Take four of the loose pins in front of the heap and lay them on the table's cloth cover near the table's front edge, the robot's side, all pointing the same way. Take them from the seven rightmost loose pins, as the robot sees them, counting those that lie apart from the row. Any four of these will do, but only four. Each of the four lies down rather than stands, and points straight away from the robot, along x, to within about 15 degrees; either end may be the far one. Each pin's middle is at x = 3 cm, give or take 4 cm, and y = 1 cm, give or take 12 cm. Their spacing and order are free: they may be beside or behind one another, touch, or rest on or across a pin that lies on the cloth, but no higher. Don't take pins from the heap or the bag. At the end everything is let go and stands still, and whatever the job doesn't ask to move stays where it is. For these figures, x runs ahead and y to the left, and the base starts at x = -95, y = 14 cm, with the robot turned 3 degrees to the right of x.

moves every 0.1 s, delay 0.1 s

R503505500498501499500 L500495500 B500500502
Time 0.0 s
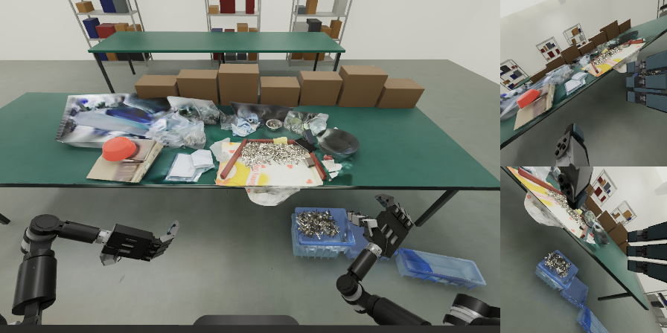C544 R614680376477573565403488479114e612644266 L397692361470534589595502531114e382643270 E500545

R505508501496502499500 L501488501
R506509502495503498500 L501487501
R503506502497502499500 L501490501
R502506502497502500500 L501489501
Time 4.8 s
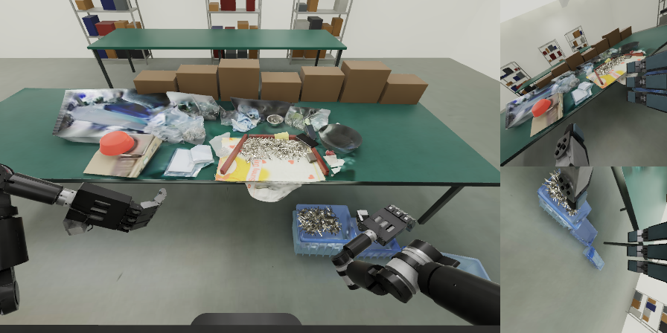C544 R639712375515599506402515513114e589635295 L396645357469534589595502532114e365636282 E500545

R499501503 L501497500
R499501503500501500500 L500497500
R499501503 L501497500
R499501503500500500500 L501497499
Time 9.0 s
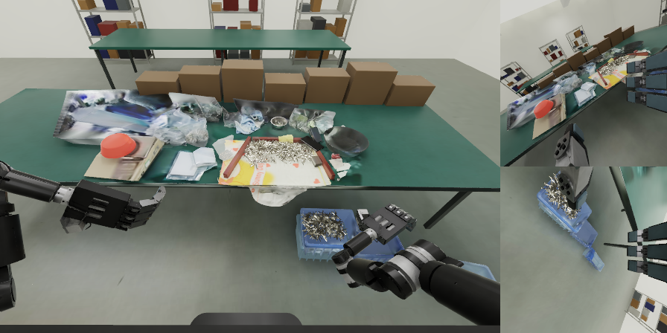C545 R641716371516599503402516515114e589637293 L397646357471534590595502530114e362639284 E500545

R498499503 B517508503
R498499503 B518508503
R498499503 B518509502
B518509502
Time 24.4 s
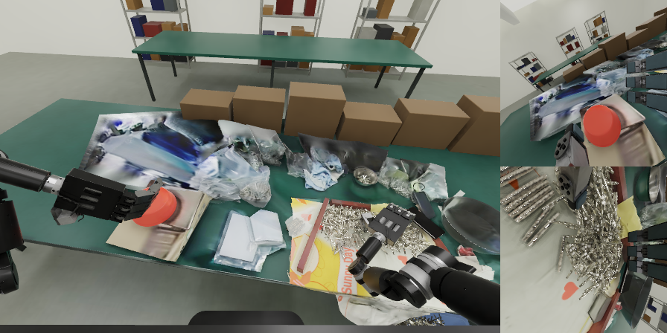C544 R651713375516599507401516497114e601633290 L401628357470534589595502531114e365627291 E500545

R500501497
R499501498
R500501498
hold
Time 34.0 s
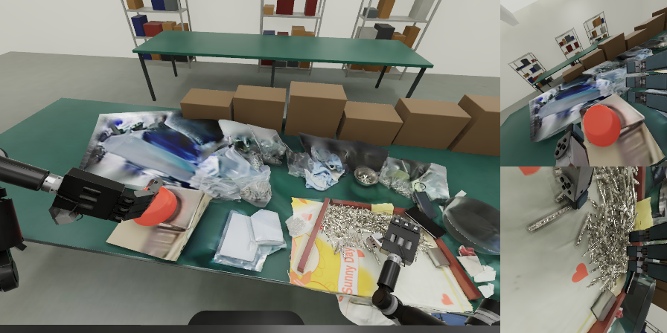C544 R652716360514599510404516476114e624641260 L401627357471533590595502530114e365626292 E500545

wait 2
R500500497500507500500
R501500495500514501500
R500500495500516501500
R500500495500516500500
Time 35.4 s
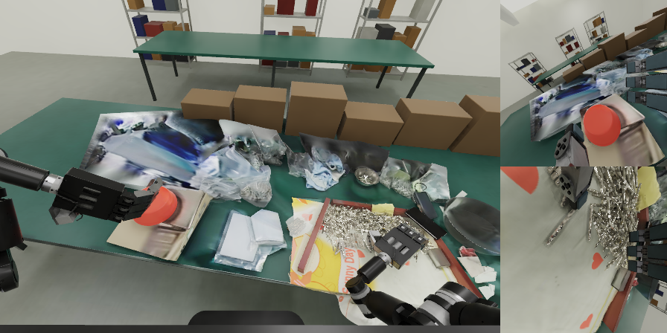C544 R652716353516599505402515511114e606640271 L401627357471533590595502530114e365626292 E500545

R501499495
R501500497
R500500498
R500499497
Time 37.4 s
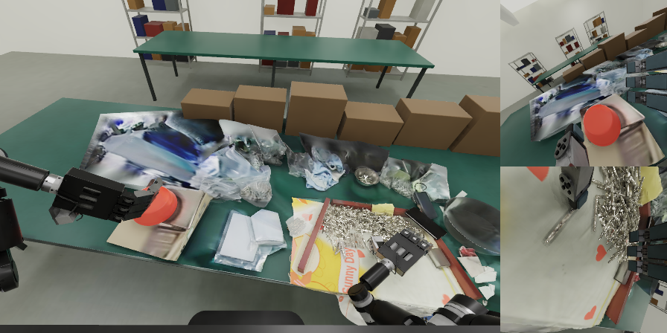C544 R652716348516599505402515511114e609641265 L401627357471533590595502530114e365626292 E500545

hold
R502499496499502499500
R502499492499504499500
R501499493500504500500
R500499494
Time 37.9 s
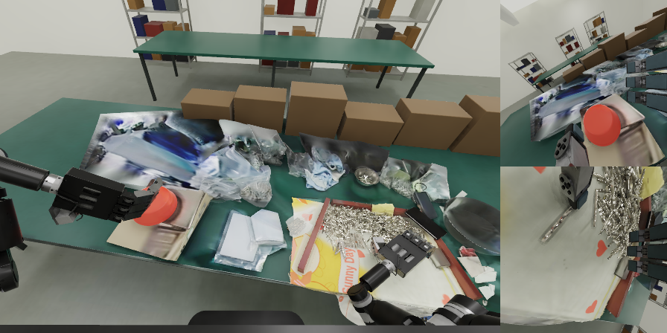C544 R654716345517598503402516514114e608641265 L401627357471533590595502530114e365626292 E500545

R500499494
R500500494
R500500494
R499500495
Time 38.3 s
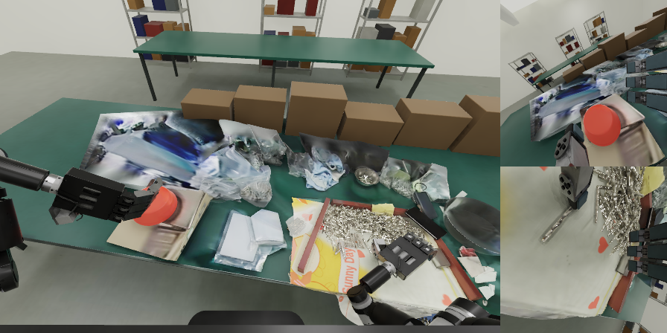C544 R654716343517598503403516516114e608641263 L401627357471533590595502530114e365626292 E500545

R500500496
R500499497
R500499497
R500500497
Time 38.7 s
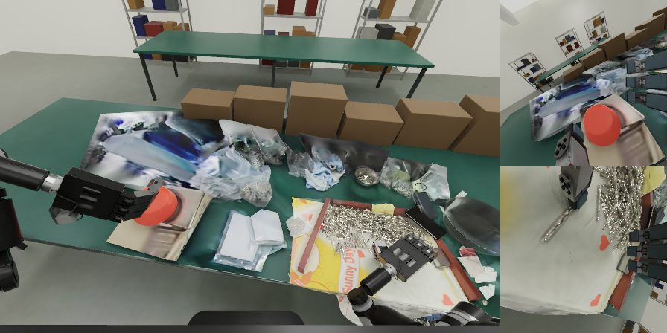C544 R653716342517599503403516516114e609641262 L401627357471533590595502530114e365626292 E500545

R499500497
R499499497
R500499497
R500500497
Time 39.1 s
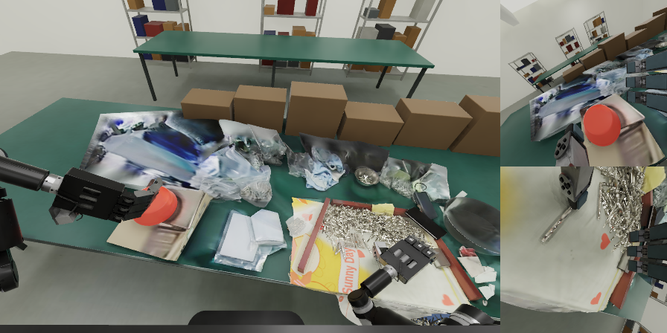C544 R653716340517598503403516516114e609642260 L401627357471533590595502530114e365626292 E500545

R500500498
R500500498
R500500498
R500499498
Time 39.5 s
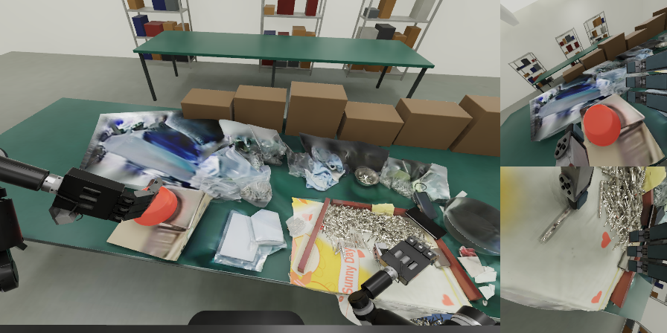C544 R653716339517598503403516516114e609642259 L401627357471533590595502530114e365626292 E500545

R499499498
R500500497
R500500497
hold
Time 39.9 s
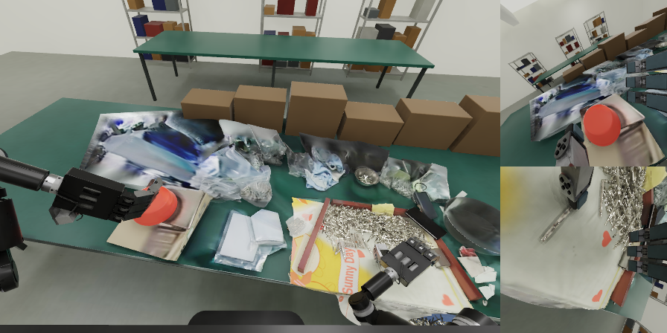C544 R653716338517598503403516516114e610642258 L401627357471533590595502530114e365626292 E500545

hold
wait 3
R500495501
R500491504
R500492508
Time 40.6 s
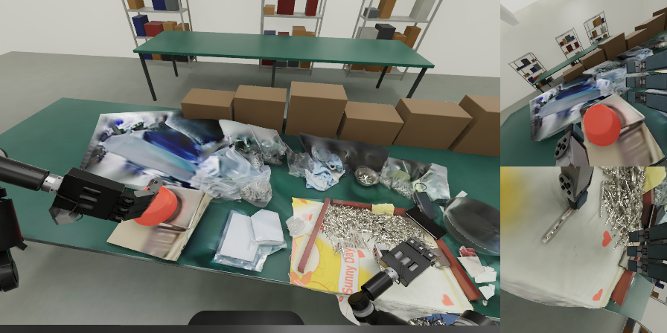C544 R652715338517599503403516516114e610642258 L401627357471533590595502530114e365626292 E500545

R499493511501499500500
R497494512
R497495513500498500500
R498494513
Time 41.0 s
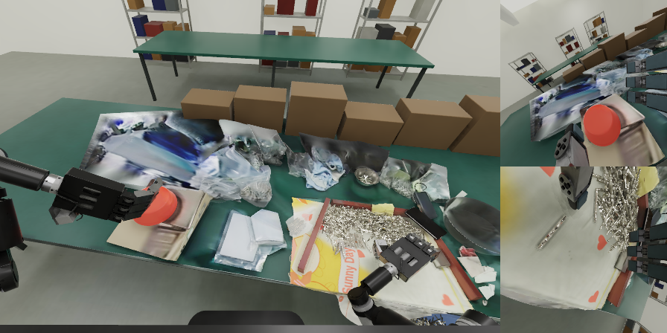C544 R652712342516599503402516515114e611642258 L401627357471533590595502530114e365626292 E500545

R499495512
R498497513500499500500
R497497514
R498496514500498500500
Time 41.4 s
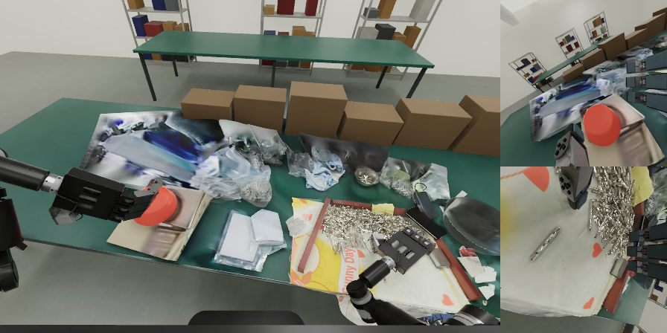C544 R651711348516599504402516514114e611641261 L401627357471533590595502530114e365626292 E500545

R498497514
R498497513
R498497511
R498498511500498500500
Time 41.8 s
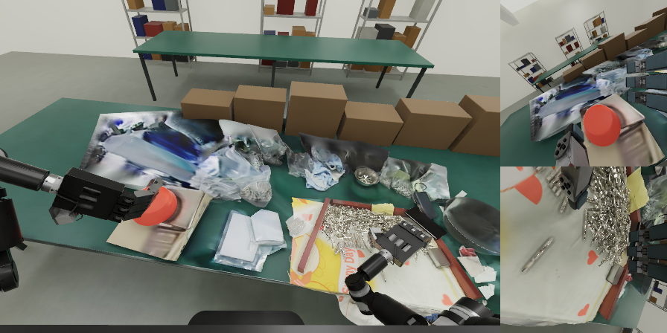C544 R651709353516599504402516512114e610641265 L401627357471533590595502530114e365626292 E500545

R497499513
R497499514
R497499514500499500500
R498499514500498500500
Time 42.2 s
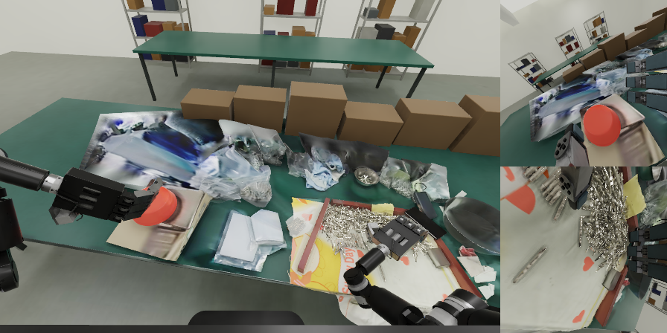C544 R650709359517599504402516510114e609640269 L401627357471533590595502530114e365626292 E500545

R498499514
R497499514501499500500
R497500514501498500500
R497500514
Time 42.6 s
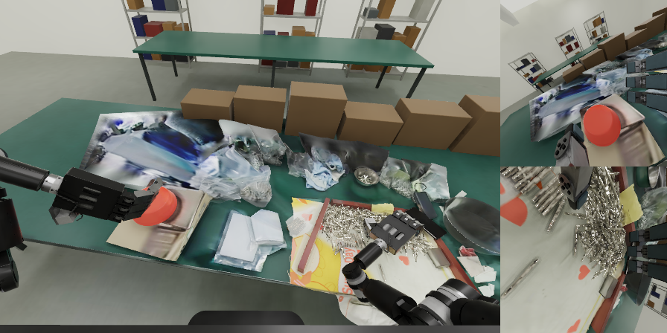C544 R649709364517598505402516508114e607639275 L401627357471533590595502530114e365626292 E500545

R497500514
R497500514500499500500
R497501514500498500500e493494515
R497501514
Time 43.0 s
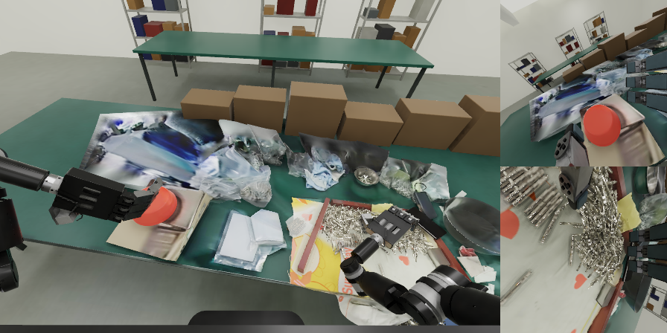C544 R648709370517598505402516506114e604637282 L401627357471533590595502530114e365626292 E500545

R498499511
R498499510499499500500e492492515
R498501510e491489518
R497501511500499500500
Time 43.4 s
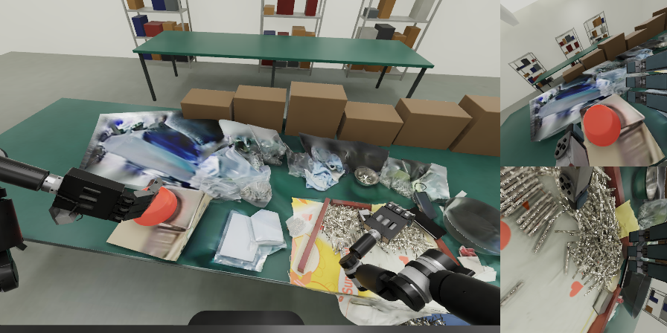C544 R647710375516599505401516505114e599633289 L401627357471533590595502530114e365627292 E500545

R497500511
R498502509500499500500
R499501507
R499502506
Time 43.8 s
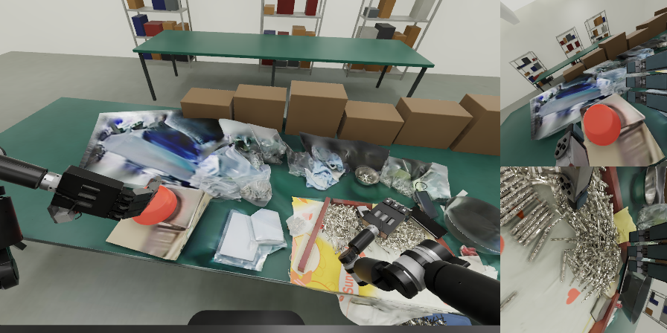C544 R640713383516599505401516503114e592636298 L395630359470534589595502531114e359631296 E500545

R499501505
R500502500
R500502496
R499503496
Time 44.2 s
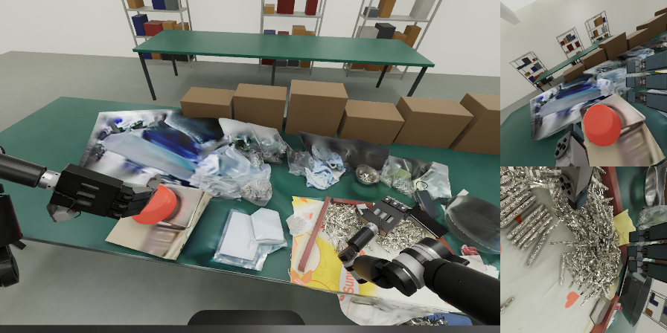C544 R640712384516599505401516503114e591635298 L395629360470534589595502531114e359630296 E500545

R500503496
R500503497
R500503497
R500502497
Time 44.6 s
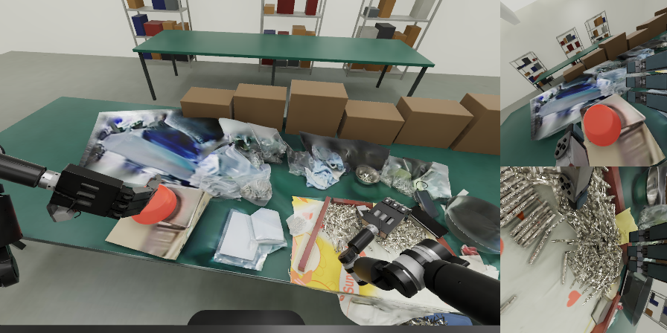C544 R640713383516599505401516503114e591635298 L395629360470534589595502531114e359630296 E500545

R500501498
R499501498
R499502498
R500502498
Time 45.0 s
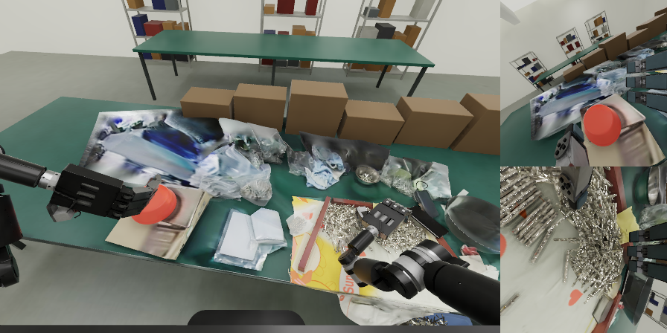C544 R640714382516599505401516503114e591635297 L395629360470534589595502531114e359630296 E500545

R500501498
R500501498
R500501498
R500501498
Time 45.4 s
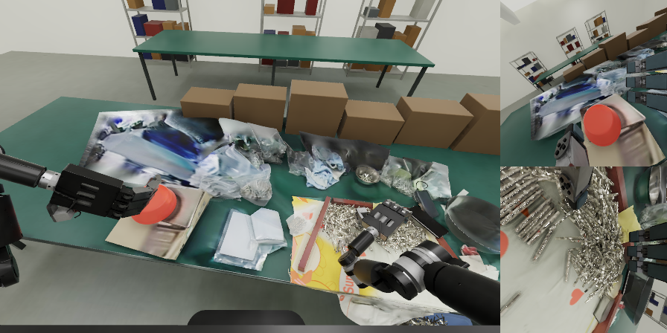C544 R640714381516599505401516503114e591636297 L395629360470534589595502531114e359630296 E500545

R500501498
R500501498
R500501498
R499501498
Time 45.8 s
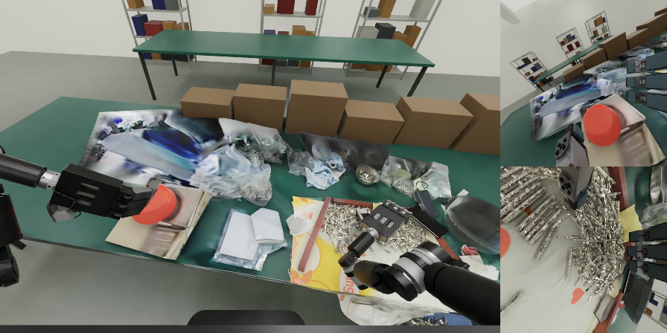C544 R640715380516599505401516503114e591636296 L395629360470534589595502531114e359630296 E500545

hold
hold
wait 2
R500502498500502500500
R500504496500504500500
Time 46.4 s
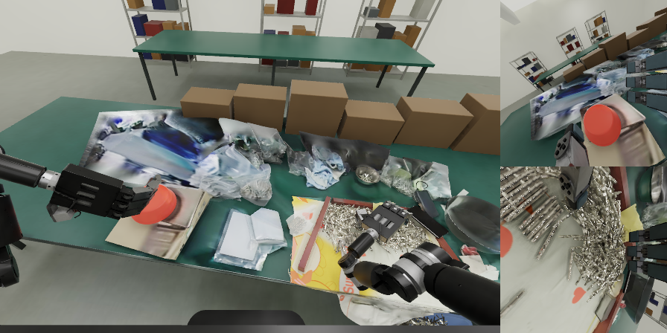C544 R639715379516598505401516503114e591636296 L395629360470534589595502531114e359630297 E500545

R499505496500505500500
R499504497
R499504499
R498504499
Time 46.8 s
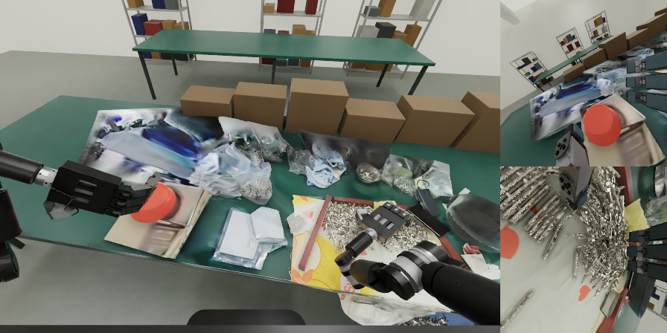C543 R641711380517598504402516507114e591633299 L397624361469534589595502532114e360626299 E500545

R498504498
R499503497
R500501497
R500501497
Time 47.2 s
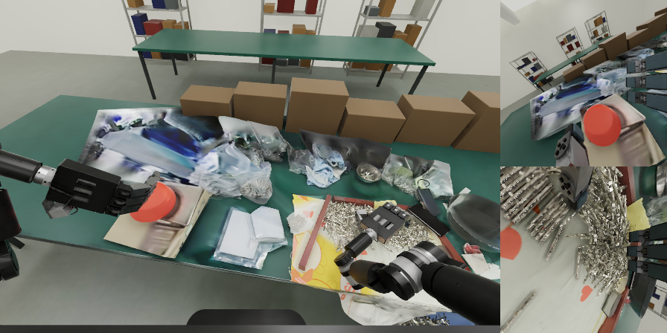C543 R640711380517598505402517507114e591633299 L397623361469534589595502532114e360626300 E500545

R500501497
R500501497
R500501497
R500500497
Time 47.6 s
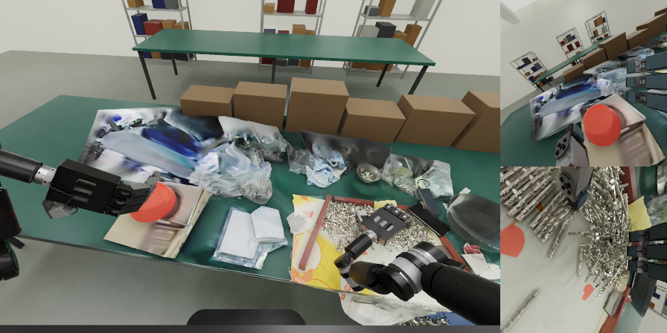C543 R640712378517598505402517508114e590633298 L397623361469534589595502532114e360626300 E500545

R500500497e505502493
Re513509483
R496502499e522507489
R499502497e527502498
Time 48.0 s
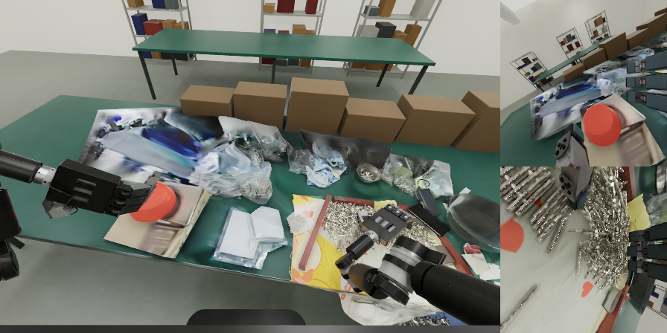C543 R640712377517598505402517508114e586634296 L397623361470533589595502532114e360626300 E500545

R504496500e521504493
R502499498e515506490
R502500497
R501500497e506504492
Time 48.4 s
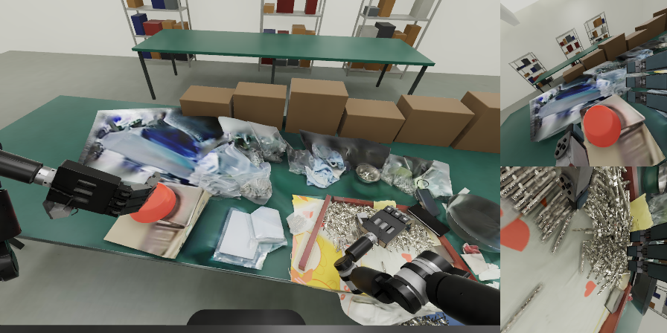C543 R640713376517598505402516508114e593637293 L397623361470533589595502531114e360626300 E500545

R501500499e505503494
hold
hold
hold
